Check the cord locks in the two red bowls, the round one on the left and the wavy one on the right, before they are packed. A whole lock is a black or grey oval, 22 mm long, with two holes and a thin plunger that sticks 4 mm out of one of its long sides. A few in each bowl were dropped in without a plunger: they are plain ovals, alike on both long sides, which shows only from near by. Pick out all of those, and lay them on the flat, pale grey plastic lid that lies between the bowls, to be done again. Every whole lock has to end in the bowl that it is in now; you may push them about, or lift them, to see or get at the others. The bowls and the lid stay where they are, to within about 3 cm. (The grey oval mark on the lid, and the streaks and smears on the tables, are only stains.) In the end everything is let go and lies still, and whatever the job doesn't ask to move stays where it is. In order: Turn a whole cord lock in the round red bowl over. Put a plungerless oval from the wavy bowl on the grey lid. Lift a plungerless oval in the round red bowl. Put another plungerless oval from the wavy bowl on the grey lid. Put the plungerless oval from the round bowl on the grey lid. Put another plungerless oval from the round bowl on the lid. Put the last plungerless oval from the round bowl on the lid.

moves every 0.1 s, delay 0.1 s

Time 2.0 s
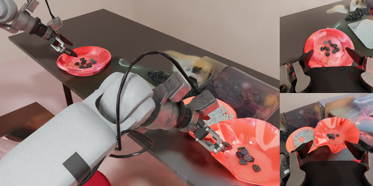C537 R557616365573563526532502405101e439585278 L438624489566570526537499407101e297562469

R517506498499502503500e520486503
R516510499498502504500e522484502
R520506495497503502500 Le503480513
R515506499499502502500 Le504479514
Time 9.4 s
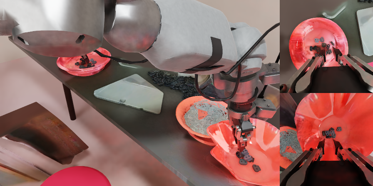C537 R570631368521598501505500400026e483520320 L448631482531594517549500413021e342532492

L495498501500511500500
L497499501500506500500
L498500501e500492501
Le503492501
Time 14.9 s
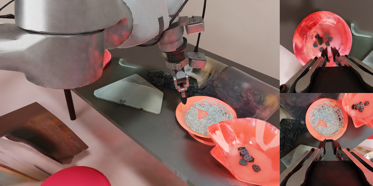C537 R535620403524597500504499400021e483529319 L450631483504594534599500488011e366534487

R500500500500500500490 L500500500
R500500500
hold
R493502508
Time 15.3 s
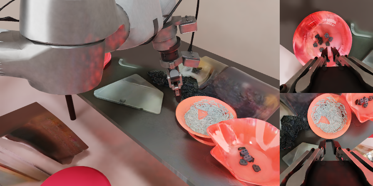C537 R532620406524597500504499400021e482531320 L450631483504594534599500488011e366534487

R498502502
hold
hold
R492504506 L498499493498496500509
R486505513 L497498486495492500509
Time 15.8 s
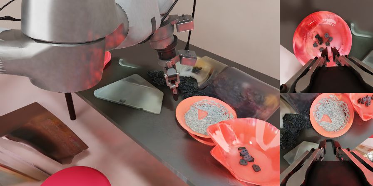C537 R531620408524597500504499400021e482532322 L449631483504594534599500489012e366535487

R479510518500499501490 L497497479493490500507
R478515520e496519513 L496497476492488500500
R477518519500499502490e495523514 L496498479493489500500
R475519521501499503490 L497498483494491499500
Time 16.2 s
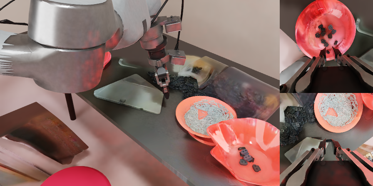C537 R523625415523597500505499400021e481536327 L447630475499597525600500505019e367535487

R480517519 L499499491497495500500
R482515517 L499500497
R487511511 Le498507499
R491511507e496512507 Le497508499
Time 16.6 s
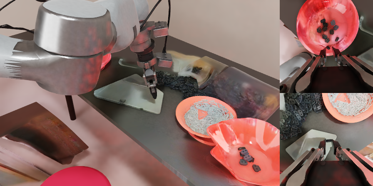C537 R515631422521598501505500400021e479541332 L447629472498598522599500511019e367536487

R493512506e495513506 L500501498
R491512507
R493508506
R495506505500500501490
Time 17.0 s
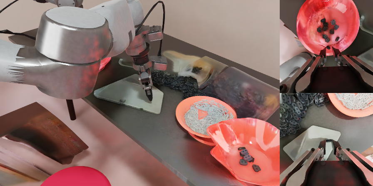C537 R512635425521598501505500400021e478544335 L447629471497598521599500511019e366538486

R497505502
R499506501
R499507501
R498508501
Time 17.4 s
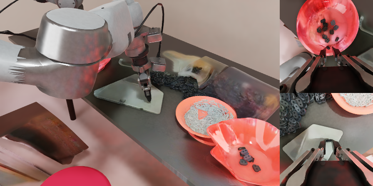C537 R512636426521598501505500400021e477545336 L447629472498598521599500511019e366538486

R498508500
R499505500500500500514
R500503500500500500510
R500502500500500500507
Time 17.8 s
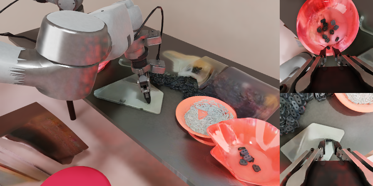C537 R511638426520598501505500400026e477546336 L447629472498598521599500511019e366538486

hold
hold
hold
hold
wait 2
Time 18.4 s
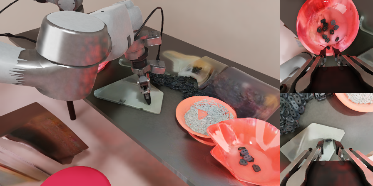C537 R511639426520598501505500400030e477546337 L447629472498598521599500511019e366538486

hold
hold
hold
hold
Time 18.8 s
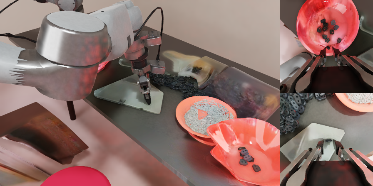C537 R511639426520598501505500400030e477546337 L447629472498598521599500511019e366538486

hold
hold
hold
R502490498 L500504499504501500506
R505480495 L499508499507502500506
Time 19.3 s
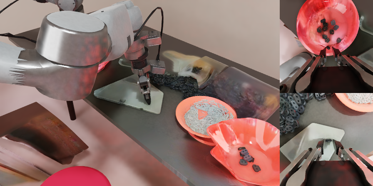C537 R511639426520598501505500400030e477546336 L447629472498597523599500511020e367538486

R514473491500500498476 L497512495510503501505
R520472488501500498476 L497514496513503502500
R522474485501500498484 L498515497507503502500
R523474484 L498513501
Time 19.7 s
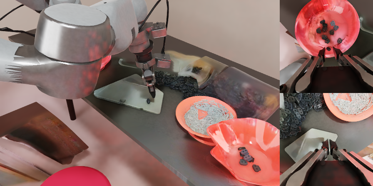C537 R516630421522598501505500400005e479542332 L447634471498593536600499508025e372539484

R524478483 L498511505e501497500
R526481482501500498500 L498509504e502496500
R528487479500501498505 L500503504502500500480
R528491480500501498505 L501500502501500499480
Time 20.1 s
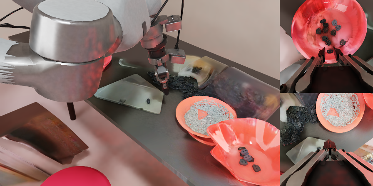C537 R526623414524597501505500400001e481538326 L446638472497593537600500507022e373539484

R529493480 L501499500500500500488
R530493477e501500485
R530493477500501498500e501500486 L501489500
R529495478 L500479500
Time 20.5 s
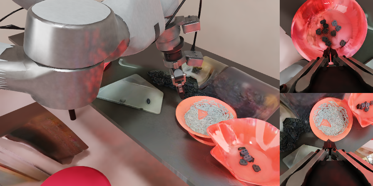C537 R537620406526597501505499400001e481537321 L446638472497593537600500507003e373539484

R528496478 L502475501
R530494477501501498500 L502477500
R530494476 L501486500
R529495476 L501495500
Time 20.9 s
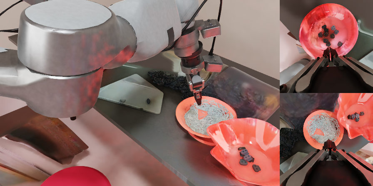C537 R548619397528596501505500400001e482536316 L446630472497593537600500507003e373535485

R530495477500501498500 Le501492501
R530496476 Le502491501
R529497476 L501498502
R530497475500501498500
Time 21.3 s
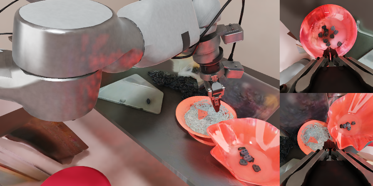C537 R560619389529596502505500400001e482535314 L446629472497593537600500507003e373533485

R530501475
R528505476500501498500
R525513479
R520520483e500499508
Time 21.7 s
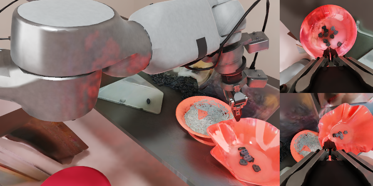C537 R571620380532595502505501400001e482534314 L446629472497593537600500507003e373532485

R511516488e501496507
R510512488498501499500
R510512493
R507514494500501499500
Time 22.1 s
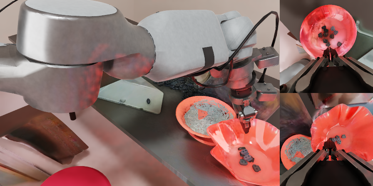C537 R576626376533594501504500400001e482535317 L446629472497593537600500507003e373532485

R506512493
R503507495
R502506496
R503506497e501495504
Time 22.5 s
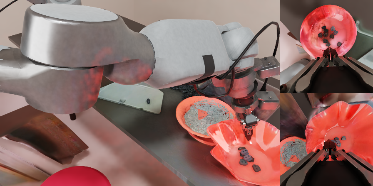C537 R578631374533594501504500400001e481536318 L446629473497593537600500507003e373532485

R503507496e501494505
R506503495
R506503496
R504505497500500499500
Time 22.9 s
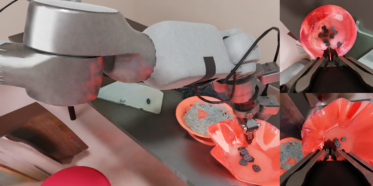C537 R580633373533594501504500400001e482536320 L446629473497593537600500507003e373532485

R502504497
R500501498
hold
hold
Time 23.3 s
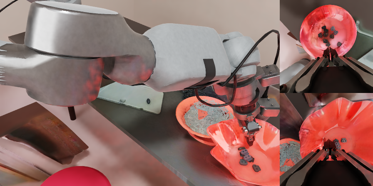C537 R580635373534594501504500400001e481536321 L446629473497593537600500507003e373532485

R501499499
R502499499
hold
hold
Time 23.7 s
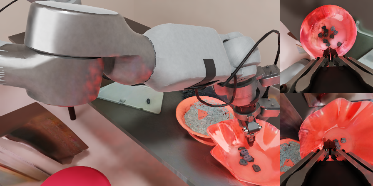C537 R580635372534594501504500400001e481536321 L446629473497593537600500507003e373532485

hold
hold
R499506501 L500501495498500499530
R499512500 L501502490496500499530
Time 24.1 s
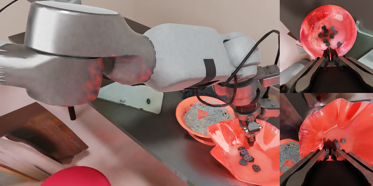C537 R580635373534594501504500400001e481537321 L446629472498593537600500507007e373532485

R494511496 L501503488495500500520
R489506492 L501504488495501500505
R486502492 L500503493
R485501494 L499501497
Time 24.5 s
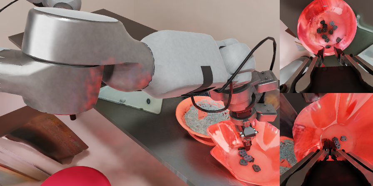C537 R578638370534594501503500400001e481537317 L447630468499595531600499507031e373533485

R489494500500499500522 L499501499
R495488502500499500522e502486492
R499486504501499499515e502485495
R501489498
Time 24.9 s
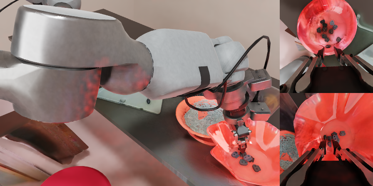C537 R574635370534594501504500400021e482534312 L447630468499595531600499507031e372534485

R500494498500492500500
R499496501500485500500
R500496498499484500500
R499496500500483500500
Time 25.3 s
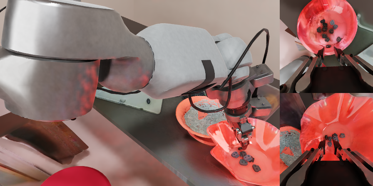C537 R574633371534594507519500402023e482530309 L447630468499595531600499507031e372534485

R499496501500483500500e502472504
R500497497499483500500
R502496496498486499500
R502497496498489499500
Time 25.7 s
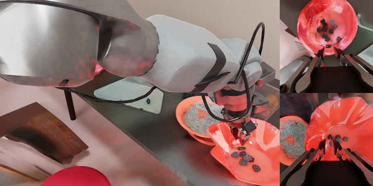C537 R572632373530594516544501410023e483522310 L447630468499595531600499507031e372534485

R501498498499494499500
R501499498
hold
R501500498
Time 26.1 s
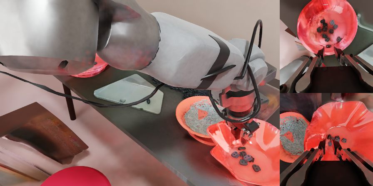C537 R573631373530594517550500414023e483520310 L447630468499595531600499507031e372534485

R501499498
hold
hold
hold
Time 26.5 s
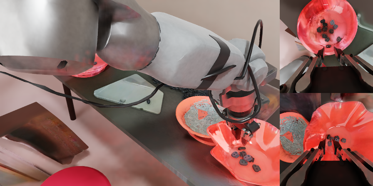C537 R573631372530594517550500413023e483520310 L447630468499595531600499507031e372534485

hold
R502502501500505500495
R503504502500510500495
R502506506500513501500
R502507507500515501500e501504518
R504507506500514500500e500504518 L499508501
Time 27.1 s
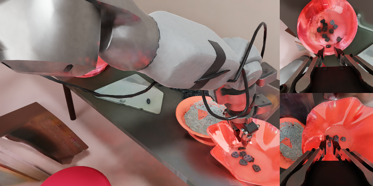C537 R574632373532594512535500406018e483522313 L447630468499595531600499507031e372534485

R505507502499513499500 L498516503
R506512501500508500500 L497519505
R504516504 L497518506501499501500
R504514501 L498514505e498514498
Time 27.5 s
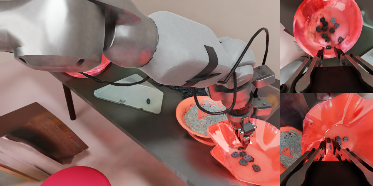C537 R576636374534594507521500402018e483525319 L447635469499595531600499507031e372537485

R503511501 L499511503e497513498
R501506502500500500488 L499506500499499500480
R499503501500500500488 L500502500500499500479
R500501501500500500493 L499501500500500500486
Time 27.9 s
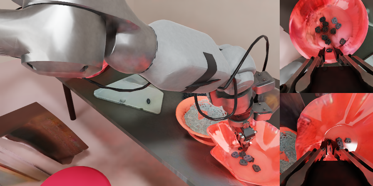C537 R577639374534594507520500402011e482528322 L446639470498595531600499507023e371540484

L500501500500500500492
L500501500500500500492
R498501502 L499501500500500500492
R498494502 L500491500
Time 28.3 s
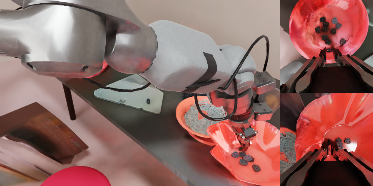C537 R578639374534594507520500402009e482528322 L446639470498595531600499507020e371540484

R499488502 L500481500
R501477501 L502475501
R501471500 L503475501
R501477501 L503484501
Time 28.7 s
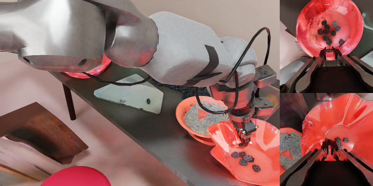C537 R577634374533594506520499402009e483525320 L445633470498595531600500508020e371537485

R500486502 L503493501
R500492500 L501498500
R501491499 L501498500
R501494499 L501498500
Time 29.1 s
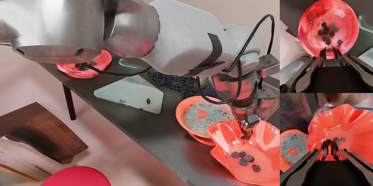C537 R577629374533594507521500402009e483521318 L446630470498595531600500507020e370536486

R501497500 L501498500
hold
hold
hold
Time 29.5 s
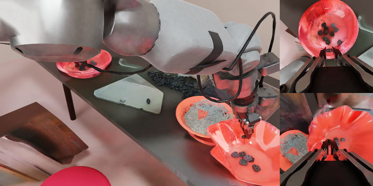C537 R577628374534594507521500402009e483520318 L446630470498595531600499507020e370536486

hold
R496491504500498500500 L502496498500505500490
R492483508500496500500 L504492496500511500490
R487478514500494500500 L508491494500515500490
R483478517500492500500 L511493491500517500490
R478484521500492500500 L513497489500518500490
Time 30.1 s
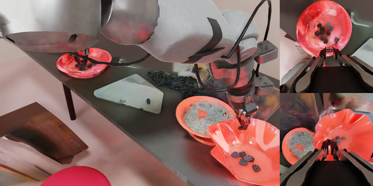C537 R573621378533594509527500404009e483516316 L449627468503595531600500490020e370534486

R475491522500493500500 L513499488501518500490
R474498524500493500500 L513500487501518500490
R475500524500493500500 L513501486500519500490
R475501524500493500500 L513502487500518500490
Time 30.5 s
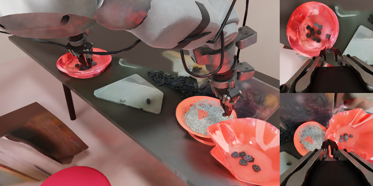C537 R564618387532594512536500407009e482511314 L454627462511595529593500464020e371533486

R474501526500492500500 L513502487500518500490
R474501526500492500500 L514503487500518500490
R474502526500493500500 L513504488500518500490
R474502526500493500500 L513505488500518500490
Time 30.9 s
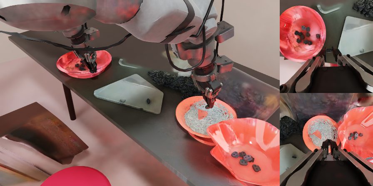C537 R554619397530594515546500411009e482510315 L460628457519595525580500440020e372532485

R474502526500493500500 L512506489500518500490
R475502525500493499500 L512506489500518500490
R475502525500493499500e499492513 L512507490501517500490
R474503525501493500500e498491514 L513507490501517500490
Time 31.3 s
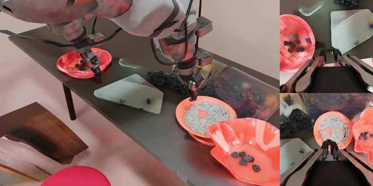C537 R543620407529594518554499416009e482509319 L465630451525595519560500420020e373531485

R475503523500492500500 L513507489500518500490
R475504521499493500500 L513507490500517500490
R474503524500493500500 L512507490500517500490
R475505525500493500500 L511511490500514500490
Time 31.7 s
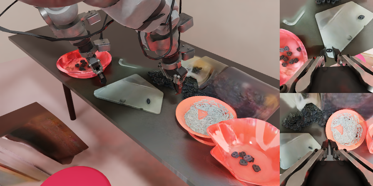C537 R533621416527594521562500422009e482507324 L471632446529595511537499407020e376531484

R475507524500493500500 L511515492501511501490
R475512523500493500500 L506518495500506501490
R476516521500493500500e497502520 L501518499
R477520520500493501500e497503521 L498511501500499501514e507494497
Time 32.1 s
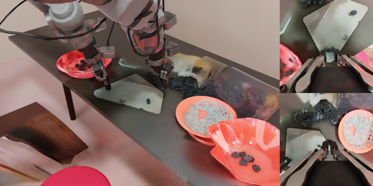C537 R523624426525594524570500428009e481508330 L475637443531595507524500403020e379532482

R482521514499494500500 L499505499500500500511e508488497
R491515508500496499500 L502499502501500500508
R492514506 L500500502
R493514506500498500500
